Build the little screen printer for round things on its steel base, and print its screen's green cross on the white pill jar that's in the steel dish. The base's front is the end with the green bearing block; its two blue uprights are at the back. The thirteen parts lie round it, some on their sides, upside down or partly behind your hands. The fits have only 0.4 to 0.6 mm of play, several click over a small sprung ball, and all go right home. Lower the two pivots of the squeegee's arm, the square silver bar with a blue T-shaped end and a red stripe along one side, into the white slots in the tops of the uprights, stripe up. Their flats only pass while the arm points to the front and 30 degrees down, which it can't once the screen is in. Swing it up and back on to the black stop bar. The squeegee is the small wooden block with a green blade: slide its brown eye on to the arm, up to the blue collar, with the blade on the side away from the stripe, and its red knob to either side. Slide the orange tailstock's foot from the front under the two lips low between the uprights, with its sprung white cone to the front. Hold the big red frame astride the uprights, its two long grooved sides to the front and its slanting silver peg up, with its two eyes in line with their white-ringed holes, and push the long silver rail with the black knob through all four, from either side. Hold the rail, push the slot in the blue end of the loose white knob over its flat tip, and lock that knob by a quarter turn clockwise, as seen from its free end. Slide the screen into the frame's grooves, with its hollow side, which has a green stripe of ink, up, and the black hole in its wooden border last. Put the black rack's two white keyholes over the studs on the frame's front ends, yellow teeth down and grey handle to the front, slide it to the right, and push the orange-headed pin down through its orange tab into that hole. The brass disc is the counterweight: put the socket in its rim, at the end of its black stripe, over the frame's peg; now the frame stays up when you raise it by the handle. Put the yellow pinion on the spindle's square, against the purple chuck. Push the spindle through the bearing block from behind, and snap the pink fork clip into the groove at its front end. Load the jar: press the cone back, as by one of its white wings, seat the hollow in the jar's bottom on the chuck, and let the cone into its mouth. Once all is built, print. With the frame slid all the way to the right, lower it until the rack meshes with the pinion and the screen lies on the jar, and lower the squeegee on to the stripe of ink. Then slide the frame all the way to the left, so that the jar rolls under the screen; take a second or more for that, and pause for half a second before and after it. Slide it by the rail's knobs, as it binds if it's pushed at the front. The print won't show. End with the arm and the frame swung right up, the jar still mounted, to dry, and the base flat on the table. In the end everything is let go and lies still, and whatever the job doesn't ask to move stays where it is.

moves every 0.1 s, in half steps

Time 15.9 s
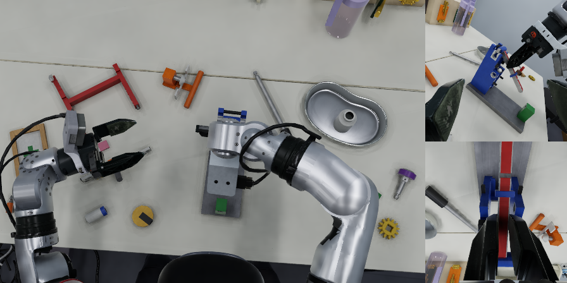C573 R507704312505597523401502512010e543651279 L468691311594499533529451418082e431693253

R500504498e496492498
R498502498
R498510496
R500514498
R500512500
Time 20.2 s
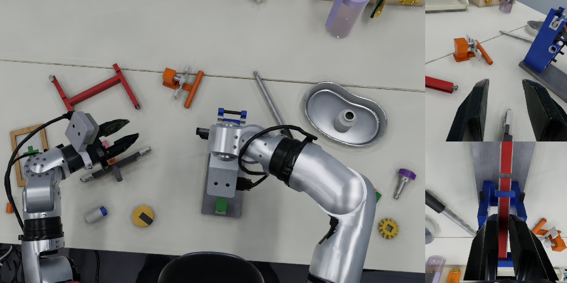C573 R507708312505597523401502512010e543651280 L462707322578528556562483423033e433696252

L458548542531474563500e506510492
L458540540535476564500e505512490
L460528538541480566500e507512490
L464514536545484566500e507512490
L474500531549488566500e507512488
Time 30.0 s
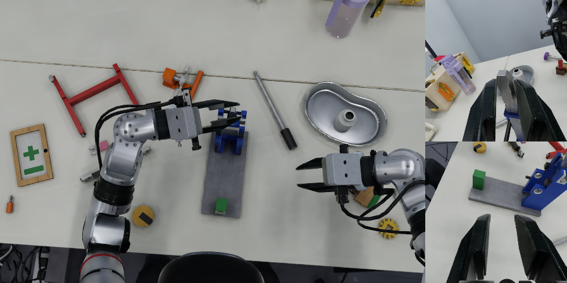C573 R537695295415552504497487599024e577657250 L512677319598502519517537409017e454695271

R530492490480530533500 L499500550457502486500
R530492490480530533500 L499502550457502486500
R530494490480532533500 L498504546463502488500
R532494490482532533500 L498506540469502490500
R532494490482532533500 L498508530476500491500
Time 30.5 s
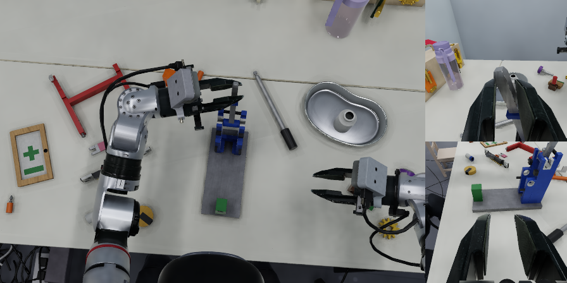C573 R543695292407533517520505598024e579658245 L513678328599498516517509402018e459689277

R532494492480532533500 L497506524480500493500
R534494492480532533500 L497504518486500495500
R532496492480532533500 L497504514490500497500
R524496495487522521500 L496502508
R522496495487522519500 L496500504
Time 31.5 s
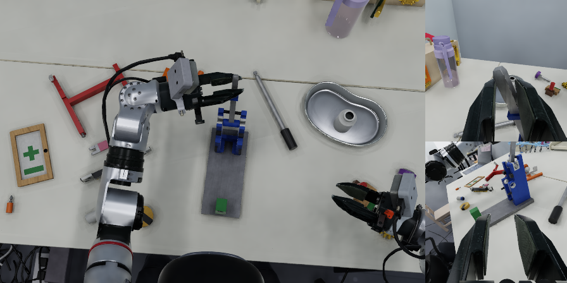C573 R553696288411509545544541580024e580659240 L513679331599496516516500401018e461686279

R514492499485524523500
R510480509489526525500
R503470518501516518500
R495456528514504509500
R497472518512500501500
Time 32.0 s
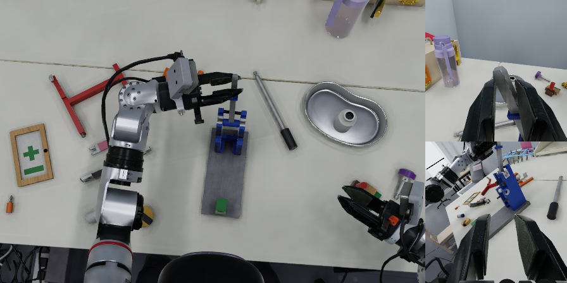C573 R555695289417502555548552571024e581661233 L512679331599496516516500401018e461686279

R500496502
hold
hold
hold
hold
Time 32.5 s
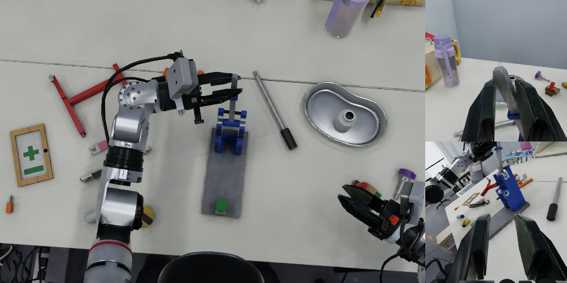C573 R555695289417502556549551571024e581661233 L512679331599496516516500401018e461686279

hold
hold
R502496500498498492500 L500500500500500500515
R502490502497494484500 L500498500500500500515
R510496501495492474500 L500496498502502500508
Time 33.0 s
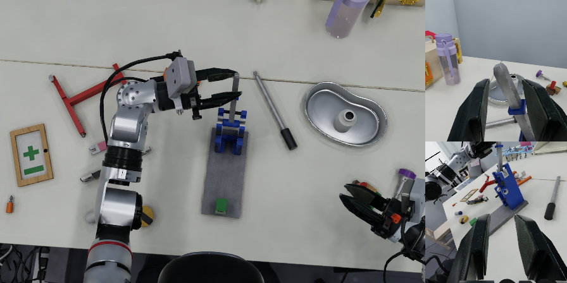C573 R555693289417508555551549571024e580658234 L512680332598497517517499402032e460686279

R516504501492492468500 L498496496
R524516501490490460510 L494496494
R528524501490490458510 L492496494
R532532500490490458515 L480496491
R536534500490490458511 L468494492
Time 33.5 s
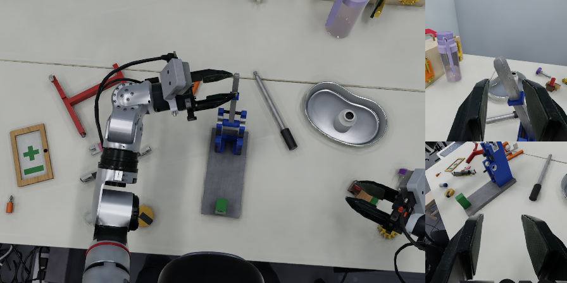C573 R560697290419534547558538572041e579654235 L508680331598499518518500402033e458687278

R538536502490490458515 L459492490
R540540502490492458511 L459490488
R538538500490492460515 L449496477496500494500
R534534500490492462511 L440500465492498492500
R528528501492494468506 L444500463492498492500
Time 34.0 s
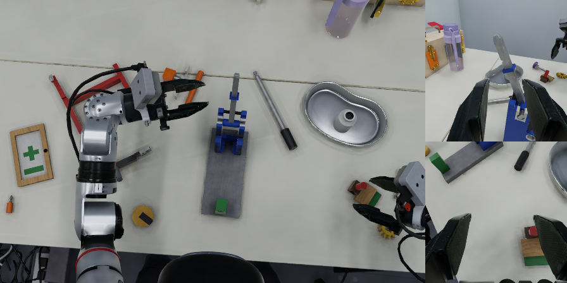C573 R567704290429558539561526575063e580656236 L496683327598499520520495402033e451690273

R528528501492496470500 L446498459490498493500
R530528502492494470500 L444502457484494491500
R528526503495494472500 L446502457484494491500e449518450
R530528502492494470500 L448500457484492491500e451512448
R530528502492496468500 L446504453480492491500
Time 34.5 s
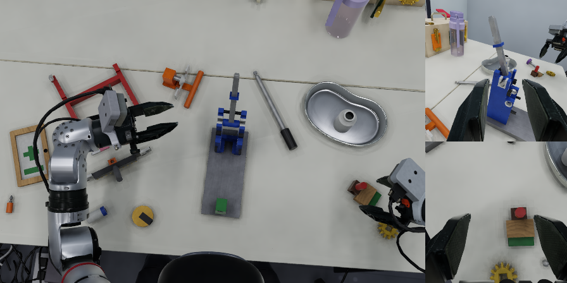C573 R572709291440573533562516577063e580658237 L483686318596500527526481405033e440695263

R526528503492496470500 L454506454479494489500
R526530499492496470500 L446504457481490489500
R524530501492494470500 L442506457481490489500
R522528501493494472500 L444506459482490491500
R518530501492494470500 L442504459482490491500
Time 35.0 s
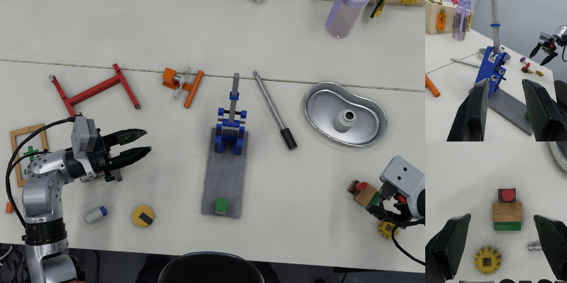C573 R576715291456585527561507579063e580660239 L471690309594500534532464412033e434697251

R516530501492494470500 L442508457482490493500
R512526501493494472500e500518506 L444508459482490493500
R510518501495496482500 L463500474490494495500
R508504506499498490500 L469498480494494494500
R506494508502498494500 L471500479496496494500e483486471
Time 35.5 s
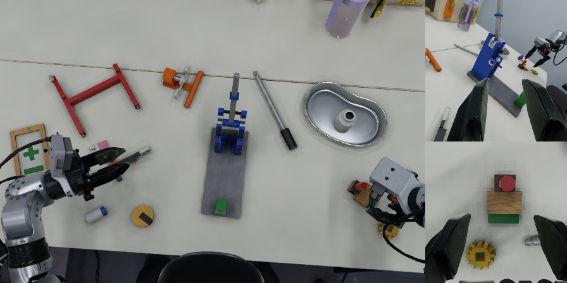C573 R578720291467592522559503580063e580663240 L462693302592502539535453419033e430696243

R502496506 L469504478496496496500e480484469
R502496506 L473500483498496496500
R500496506 L479502485498496494500
R500498504 L479500487
L479500489498496498500
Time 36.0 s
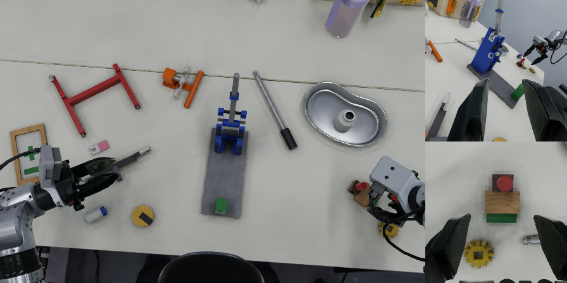C573 R578720291468592522559502581063e580663240 L458694299592502540536451421033e428694238

L479500489
L479500489
L482500491498496496500e487484485
L486498495e487484487
L492498496
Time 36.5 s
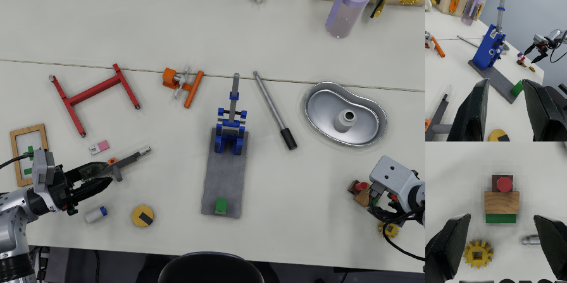C573 R578719292468592522559501581063e580663240 L456695297591503541537449422033e426692236

L496498498
L494498498
L494498498
L494498498
L494498498
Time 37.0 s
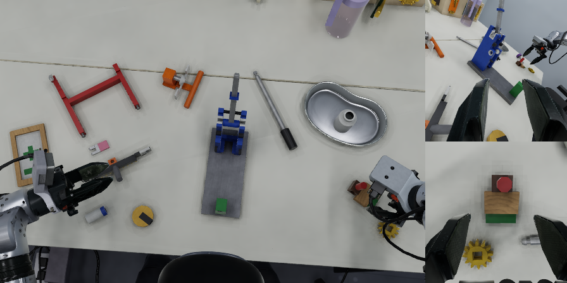C573 R578719292468592522559501581063e580663240 L456695297591502541536449422033e426692236

L494498500
L496498500
hold
hold
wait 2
R496514504
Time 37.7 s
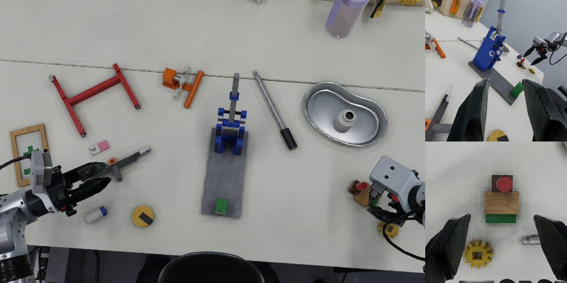C573 R578720292468592522559501581063e580663240 L455695297591502542537449422033e426692236

R490528506
R490538508
R492540506
R496532504
R498526502
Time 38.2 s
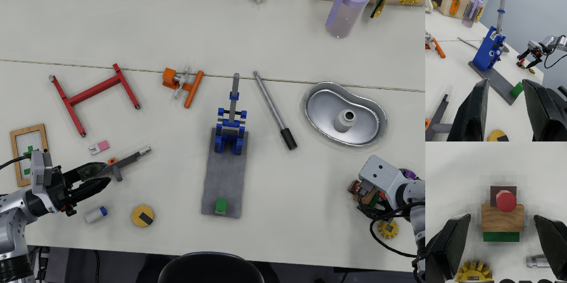C573 R575726294467592522559502581063e580668242 L455695297591502542537449422033e426692236

R500518500
R498514500
R500510498
R498508498
R500506498
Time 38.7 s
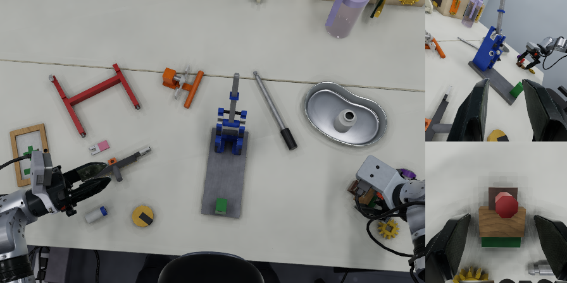C573 R575728294468592522559501581063e580670243 L455695297591502542537449422033e426692236

R500506498
R500504498500500500460
R498502498500500500460
R498502498500500500460
R500502496500500500460
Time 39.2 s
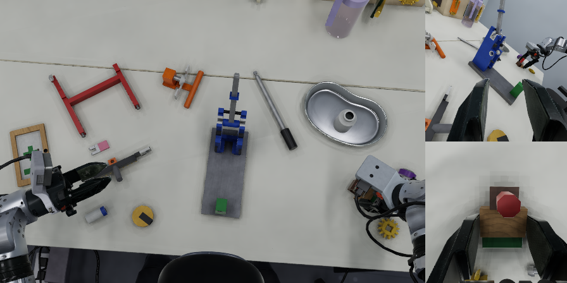C573 R575729294468592523559501581042e580670243 L455695297591502542537449422033e426692236

R500502496500500500460
R500502496500500500460
R500494498
R500486498
R498464498
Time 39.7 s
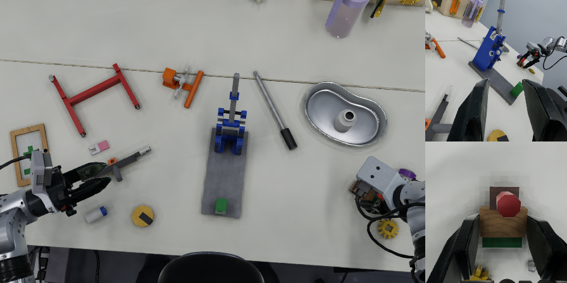C573 R576728294469592522559501581042e580669242 L455695297591502542537449422033e426692236

R496446500
R496458504
R494480506
R494492508
R496492508
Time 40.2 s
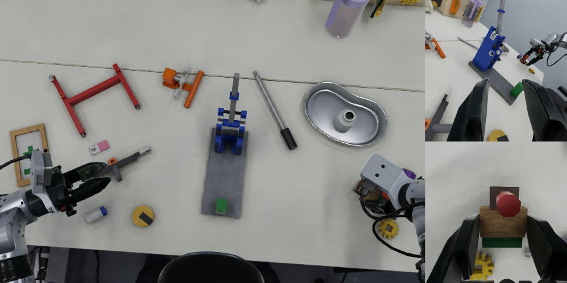C573 R576723293469593522559501580042e580665241 L455695297591502542537449422033e426692236

R496492508
R496492508
R498494506
R498496504
hold
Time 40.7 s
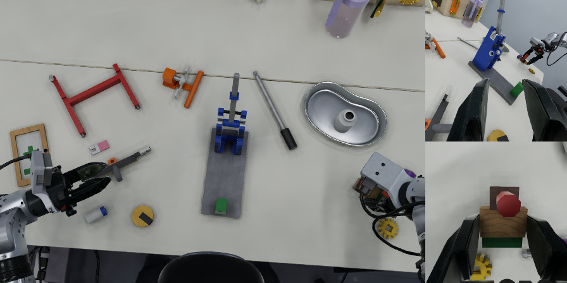C573 R575722294468592523559500581042e580665242 L455695297591502542537449422033e426692236

hold
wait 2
R496492500498502508490
R494482500497504514490
R480464503495510526490
R468450502494514536490
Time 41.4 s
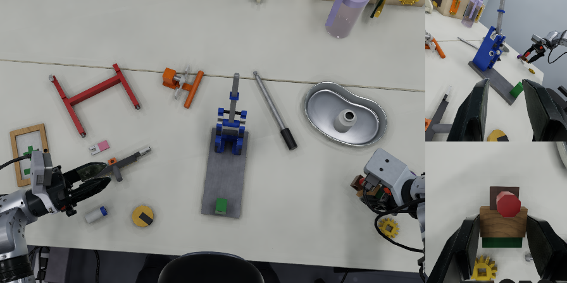C573 R572718294459588522561509579042e580665242 L455695297591502542537449422033e426692236

R458442502494516542490
R452438502494516542490
R444440505492516544490 Le492488498
R440444505492516544490 Le492488496
R438448505492514544490
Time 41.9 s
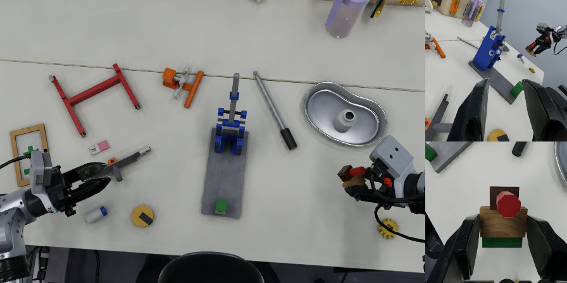C573 R561705295435572524563533570042e580663242 L455694297591502542537449422033e425690235

R434450503492514544490
R434454505492516544490
R432456505492516544490
R432460503490514545490 L502494500500496506500
R430462504490514547490 L504490500501492512500
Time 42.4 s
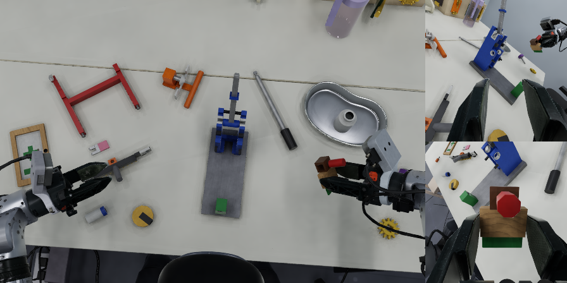C573 R547696297418549529556557561042e580663242 L455695297590504543539449423033e425690234

R430466506492514546490 L514480497503484524500
R430468506492514544490 L522474499506480532500
R430470508492514544490 L534472496510478538500
R430472506492514544490 L540474496514478539500
R430476506494514546490e494566494 L546480494518480539500e499492476
